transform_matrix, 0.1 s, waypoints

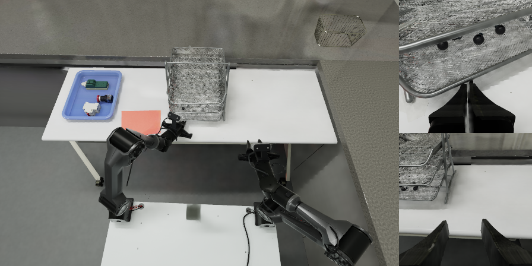R 240 -242 170, 94 9 -34, 9 -100 -1, 40. L 405 64 35, 78 -37 -51, -43 -90 0, 3. Camera -161 -27 978, 48 1 -88, 3 -100 0
right matrix: 0.343 0.089 0.935 0.240 0.019 -0.996 0.087 -0.242 0.939 -0.012 -0.343 0.170; gripper: 0.040
left matrix: 0.459 -0.430 0.777 0.405 -0.223 -0.903 -0.367 0.064 0.860 -0.005 -0.511 0.035; gripper: 0.003

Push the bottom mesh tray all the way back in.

right matrix: 0.344 0.083 0.935 0.241 0.018 -0.997 0.082 -0.242 0.939 -0.011 -0.344 0.169
left matrix: 0.434 -0.410 0.802 0.413 -0.193 -0.912 -0.362 0.062 0.880 0.002 -0.475 0.048; gripper: 0.004
